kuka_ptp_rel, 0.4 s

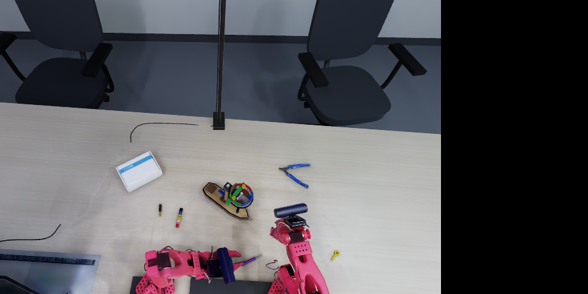R joints -15 -54 50 67 138, 154 -149 90, 45 10 -89, 78 -52 34, 15. L joints 74 -1 63 -26 91, 76 -48 30, 24 -76 -60, -96 -28 -3, 16. Camera -105 24 878, 57 0 -82, 4 -100 3

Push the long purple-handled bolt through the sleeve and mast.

R: GRIP(14.8)
L: PTP_REL {A1 1.92, A2 8.31, A3 -4.42, A4 -4.56, A5 4.87}
L: GRIP(25.0)
